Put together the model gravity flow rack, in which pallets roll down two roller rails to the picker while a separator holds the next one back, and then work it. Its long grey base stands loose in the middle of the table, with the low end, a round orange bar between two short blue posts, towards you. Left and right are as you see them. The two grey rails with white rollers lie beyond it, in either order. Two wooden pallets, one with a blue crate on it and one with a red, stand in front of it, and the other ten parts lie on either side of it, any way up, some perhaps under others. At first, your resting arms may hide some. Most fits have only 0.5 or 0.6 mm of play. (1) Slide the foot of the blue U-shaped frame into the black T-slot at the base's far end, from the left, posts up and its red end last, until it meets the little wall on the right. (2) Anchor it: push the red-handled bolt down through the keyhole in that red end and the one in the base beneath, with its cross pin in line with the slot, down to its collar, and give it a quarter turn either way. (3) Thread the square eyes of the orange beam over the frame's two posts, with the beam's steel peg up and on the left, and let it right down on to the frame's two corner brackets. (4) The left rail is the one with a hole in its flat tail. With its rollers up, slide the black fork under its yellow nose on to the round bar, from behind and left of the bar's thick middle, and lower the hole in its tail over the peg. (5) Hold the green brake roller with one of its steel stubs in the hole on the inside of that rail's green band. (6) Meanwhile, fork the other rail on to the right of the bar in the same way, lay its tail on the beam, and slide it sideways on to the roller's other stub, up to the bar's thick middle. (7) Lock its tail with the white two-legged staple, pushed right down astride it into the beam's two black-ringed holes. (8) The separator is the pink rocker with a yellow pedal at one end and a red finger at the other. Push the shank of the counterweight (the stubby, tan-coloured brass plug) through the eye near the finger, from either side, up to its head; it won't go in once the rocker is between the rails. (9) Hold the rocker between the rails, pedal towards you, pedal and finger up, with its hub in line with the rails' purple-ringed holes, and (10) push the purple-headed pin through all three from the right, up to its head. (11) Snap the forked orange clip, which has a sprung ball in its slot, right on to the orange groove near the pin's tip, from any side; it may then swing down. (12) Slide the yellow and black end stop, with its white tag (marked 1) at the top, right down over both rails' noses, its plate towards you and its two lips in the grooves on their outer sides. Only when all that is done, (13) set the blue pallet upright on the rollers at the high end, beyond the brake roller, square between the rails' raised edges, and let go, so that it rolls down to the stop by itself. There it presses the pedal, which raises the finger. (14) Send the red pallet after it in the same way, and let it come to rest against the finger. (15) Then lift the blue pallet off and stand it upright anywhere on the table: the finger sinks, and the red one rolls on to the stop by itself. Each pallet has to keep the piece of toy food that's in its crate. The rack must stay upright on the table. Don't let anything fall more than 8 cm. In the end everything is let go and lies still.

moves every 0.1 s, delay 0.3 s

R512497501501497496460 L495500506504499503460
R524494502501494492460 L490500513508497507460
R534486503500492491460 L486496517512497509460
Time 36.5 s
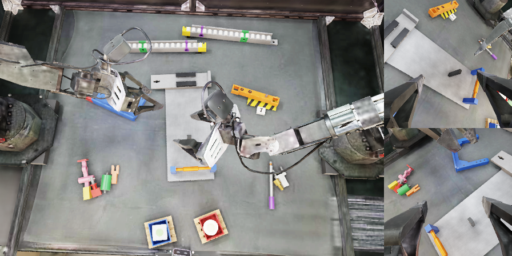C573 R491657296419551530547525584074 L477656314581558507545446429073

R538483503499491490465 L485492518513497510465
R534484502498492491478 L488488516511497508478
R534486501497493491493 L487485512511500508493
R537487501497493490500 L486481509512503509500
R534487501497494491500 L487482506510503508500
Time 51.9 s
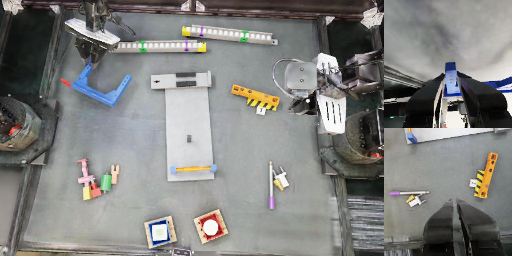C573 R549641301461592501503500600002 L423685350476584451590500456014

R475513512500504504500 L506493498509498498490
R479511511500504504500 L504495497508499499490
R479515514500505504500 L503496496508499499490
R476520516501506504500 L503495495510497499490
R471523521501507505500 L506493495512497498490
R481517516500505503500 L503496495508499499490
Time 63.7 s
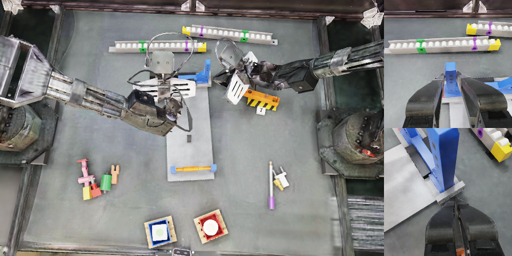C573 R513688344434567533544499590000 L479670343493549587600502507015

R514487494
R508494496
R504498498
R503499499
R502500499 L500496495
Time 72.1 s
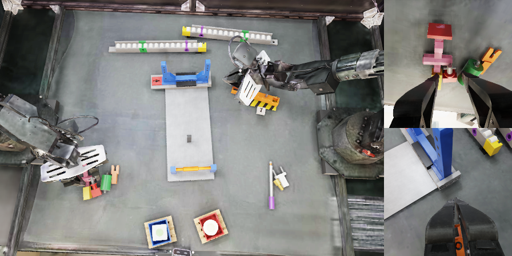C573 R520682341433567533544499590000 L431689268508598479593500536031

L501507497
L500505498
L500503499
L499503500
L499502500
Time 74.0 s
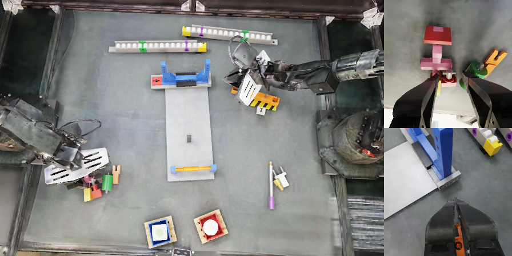C573 R520682341433567533544499590000 L432691266508597479593500536025

L498502502501501500489
L499502502501500500489
L498502502
L498502502
L498502502
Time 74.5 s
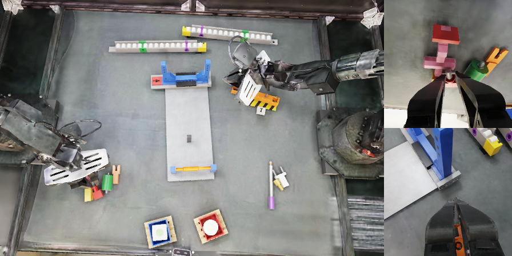C573 R520682341433567533544499590000 L433691266509597478594499535012

L498502502
L498493503
L498484502
L499477501
L503473500
L505480498
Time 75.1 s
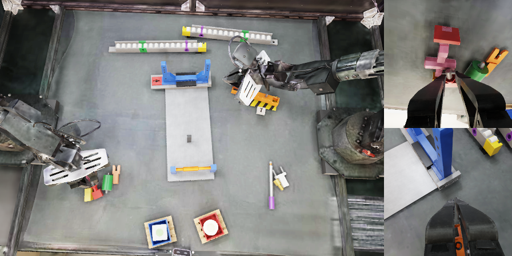C573 R520682341433567533544499590000 L432691266508598479594500535012

L505488498
L506493498
L506494498
L506494498
L506494498
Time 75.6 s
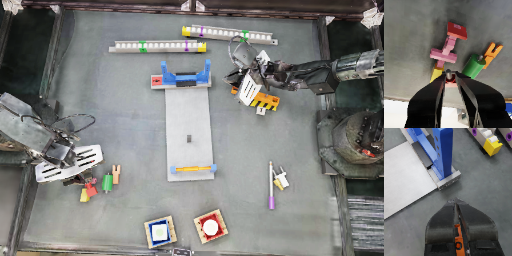C573 R520682341433567533544499590000 L430685267506598480594501535012

L504496499
L503498499
L501499499
hold
hold
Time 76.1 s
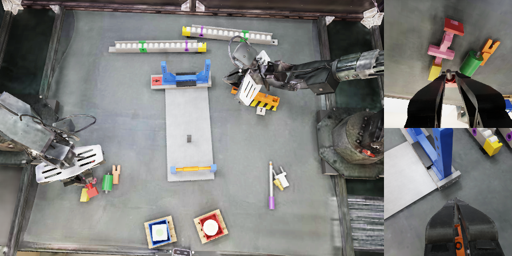C573 R520682341433567533544499590000 L431684267508598480594500535012

hold
L499495505499500500520
L496491510500500500520
L497493508500500500516
L497498505
L498501503
L498502502
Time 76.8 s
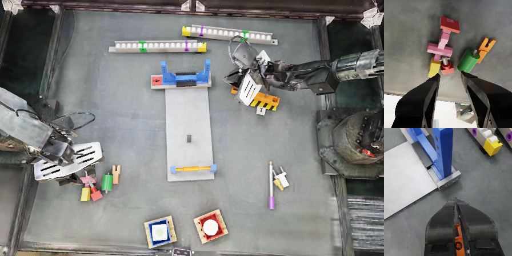C573 R520682341433567533544499590000 L431681268509597479593499536029

L498502502
L498502501
L498502502
L498502501
L498502501
L498502501
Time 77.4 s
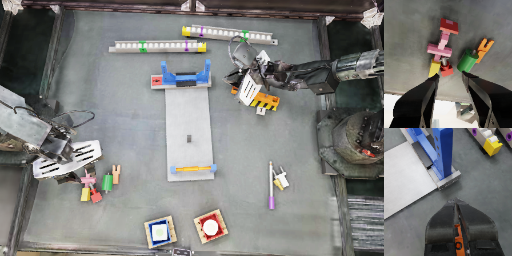C573 R520682341433567533544499590000 L431681268509597479594499535031

L498502501
hold
hold
hold
hold
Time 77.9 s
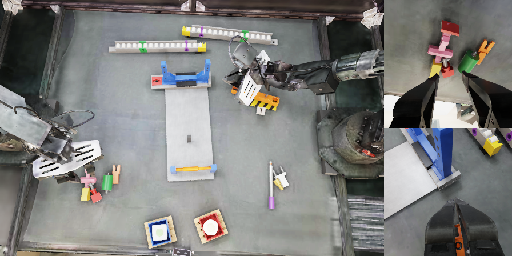C573 R520682341433567533544499590000 L431681269508597479594500535031

L502500497504500504500
L503500494508500507500
L506497488513500509500
L508496484516501511500
L509496483518502512500
L510496484518501512500
L510495484518501512500
L510495485518501512500
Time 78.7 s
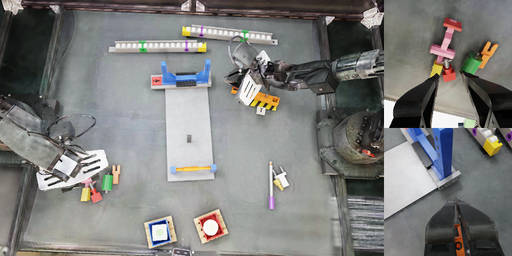C573 R520682341433567533544499590000 L432682266494600496593507537031

L509495484518501512500
L509494484518501512500
L509495484518500512500
L508496484517500512500
L506496488511500507500
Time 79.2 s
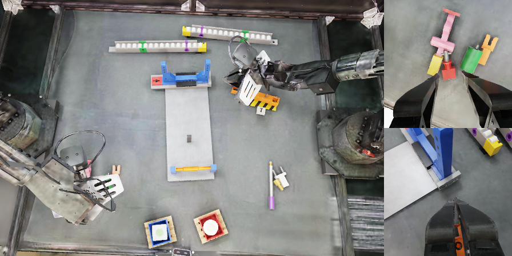C573 R520682341433567533544499590000 L435682261476595522591514540031

L505497489509501505500
L506498490509500504500
L506498490509500504500
L505497491507500503500
L504497490507501503500
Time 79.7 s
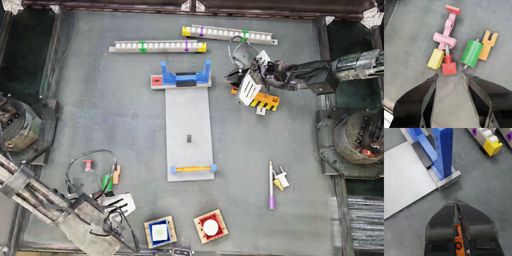C573 R520682341433567533544499590000 L437683256460581543588520544031

L505497491507501503500
L504498491507500503500
L503496493504500501500
L502494494
L502493495
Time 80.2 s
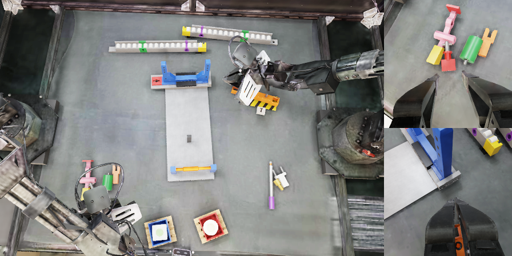C573 R520682341433567533544499590000 L438684254454572552586522546031

L502493495
L502493495
L501494496
L501494496
L501495498
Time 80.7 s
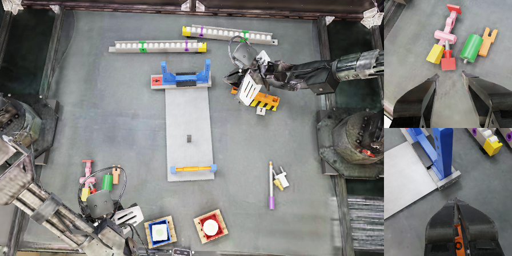C573 R520682341433567533544499590000 L439685253452569554585523547031

L502496499
L502496499
L501497499
L500498500
hold
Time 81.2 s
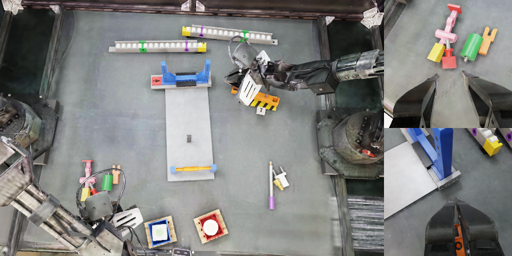C573 R520682341433567533544499590000 L439684253453569555586522547031

hold
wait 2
L497507504
L494513506501500500500
L492514508
L492512508
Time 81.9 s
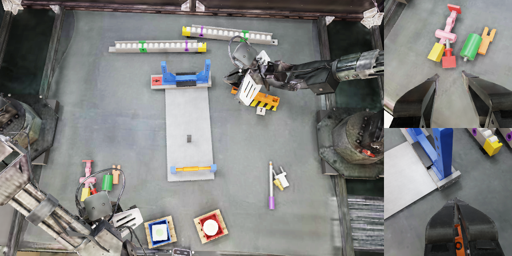C573 R520682341433567533544499590000 L439684252453570554586521547031

L492511508
L493509507
L495506505
L495505505
L495506506
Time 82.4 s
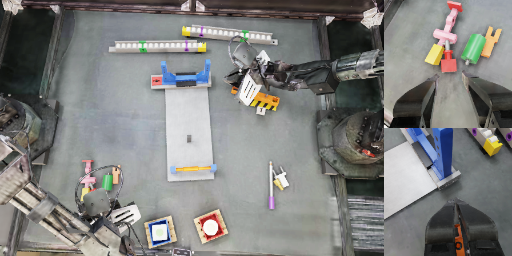C573 R520682341433567533544499590000 L437688254454570554586520547031

L494507507
L494507507
L496505505
L497503504
L497502504
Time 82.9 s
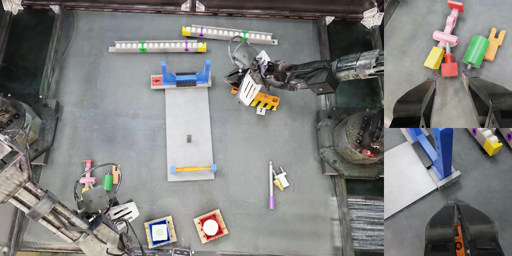C573 R520682341433567533544499590000 L436690256454570554586520547031

L498502503
L498501503
L498501503
L498501503
hold
hold
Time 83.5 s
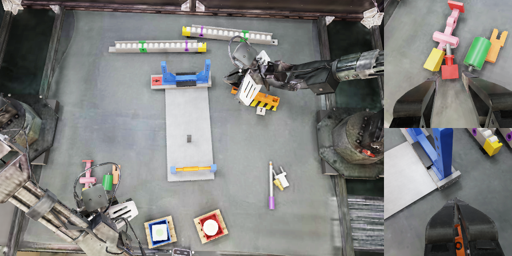C573 R520682341433567533544499590000 L435691257454570554586520547031

hold
hold
L501500500501500500469
L500500500501500500469
L499501500501500501478
L500501500500500501478
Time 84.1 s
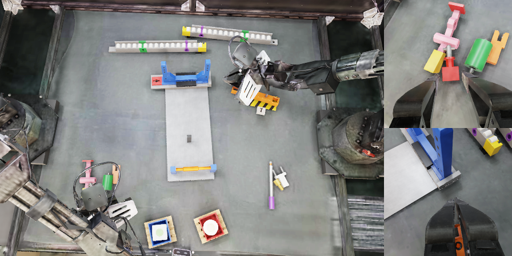C573 R520682341433567533544499590000 L435691257454570555586521547027

L500501500500500501478
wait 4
L501492499
L501482499
L501476500
L502472498
L502480498
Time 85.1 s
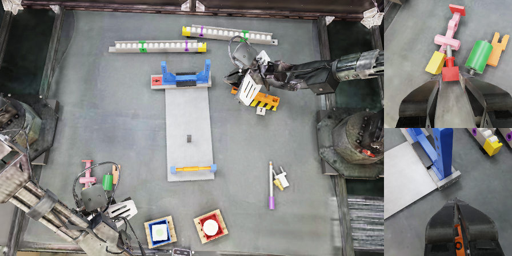C573 R520682341433567533544499590000 L434690258452568556586521547023

L502488499
L502494499
L502495499
L502495499
L502495499
